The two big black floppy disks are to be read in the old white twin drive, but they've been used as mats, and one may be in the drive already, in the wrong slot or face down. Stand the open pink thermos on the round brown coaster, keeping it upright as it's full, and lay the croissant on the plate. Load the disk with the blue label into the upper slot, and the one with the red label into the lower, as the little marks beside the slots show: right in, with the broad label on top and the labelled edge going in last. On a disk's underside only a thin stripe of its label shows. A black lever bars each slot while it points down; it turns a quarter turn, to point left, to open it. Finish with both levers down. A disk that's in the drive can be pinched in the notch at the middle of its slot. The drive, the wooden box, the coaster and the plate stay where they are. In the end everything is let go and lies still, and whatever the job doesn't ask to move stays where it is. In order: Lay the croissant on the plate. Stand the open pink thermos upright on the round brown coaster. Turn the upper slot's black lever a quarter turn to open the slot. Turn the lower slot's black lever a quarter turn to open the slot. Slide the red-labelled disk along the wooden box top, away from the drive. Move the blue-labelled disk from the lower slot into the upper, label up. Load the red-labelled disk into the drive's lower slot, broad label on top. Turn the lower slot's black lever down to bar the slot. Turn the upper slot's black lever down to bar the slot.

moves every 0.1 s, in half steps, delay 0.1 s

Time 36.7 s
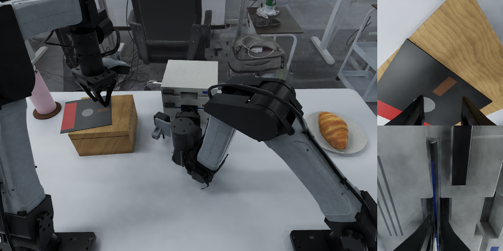C546 R502626394510501599500400501010 L440609376496600495585501448025

R494502511 L534468400509432492481
R493504507 L531474423509442492492
R493504504 L525480457509462492500
R494504503 L522482476507478490500
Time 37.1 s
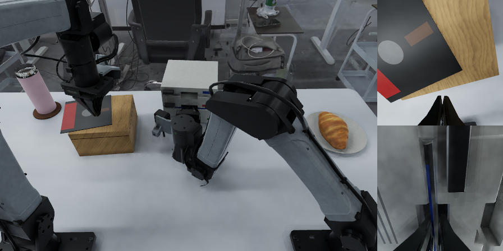C546 R502626395510501599500400501010 L442606363496600495597503475003

R494506503 L519484488507490490500
R496506501 L520484489507496490500
R496504501 L520482489507500490500
R497504503 L520482489507500490500
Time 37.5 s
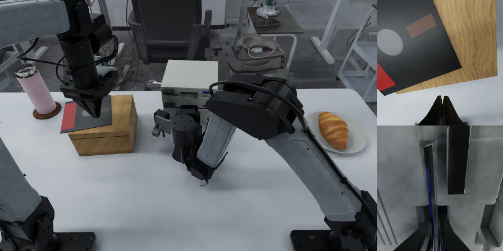C546 R502626395510501600500400501010 L442606363496600496598503480003

R497504503 L517484492506502492500
R499504501 L511492495502502493500
R500504500 L509498497
R501504499 L504502499
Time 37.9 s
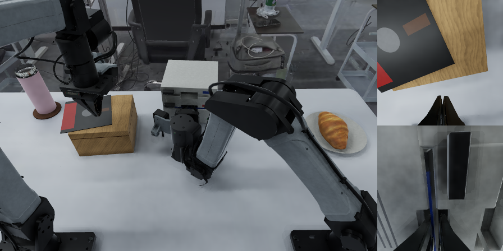C546 R501626396509501600500400501010 L444604362499600498598500480003

R501504499
R503504500
R503504500
hold
